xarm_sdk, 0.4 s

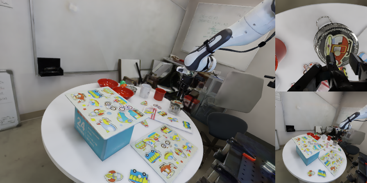R 558 -371 135, -1 -2 -100, -92 39 0, 31. Camera 254 499 485, 56 -72 -42, -69 -68 24
arm.set_servo_cartesian([558.3, -370.6, 135.1, 179.8, -1.2, -113.1])
arm.set_gripper_position(302)

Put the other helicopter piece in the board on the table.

arm.set_servo_cartesian([561.6, -367.8, 131.7, 179.7, -0.1, -112.5])
arm.set_gripper_position(295)
